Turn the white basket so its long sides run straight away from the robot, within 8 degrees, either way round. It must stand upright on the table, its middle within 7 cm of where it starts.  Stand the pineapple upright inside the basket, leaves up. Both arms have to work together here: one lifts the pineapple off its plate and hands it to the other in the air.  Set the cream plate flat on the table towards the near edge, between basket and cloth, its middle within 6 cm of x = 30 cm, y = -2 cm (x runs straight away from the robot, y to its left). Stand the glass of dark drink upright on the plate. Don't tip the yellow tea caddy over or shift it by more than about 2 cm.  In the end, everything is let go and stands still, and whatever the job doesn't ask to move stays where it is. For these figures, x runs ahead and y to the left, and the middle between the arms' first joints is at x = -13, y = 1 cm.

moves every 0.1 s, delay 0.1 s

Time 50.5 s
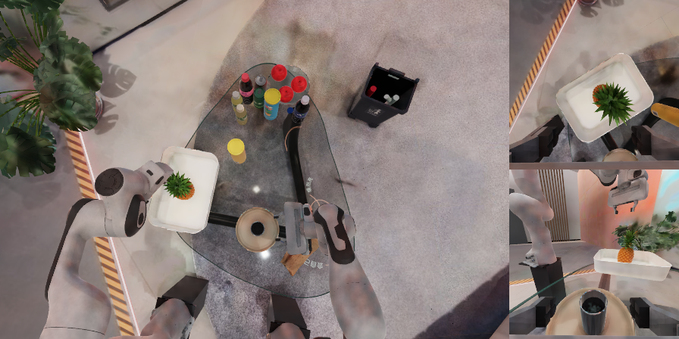C580 R515770236405531493492500600078e552661166 L409731269500600500565500576078e409643155

done
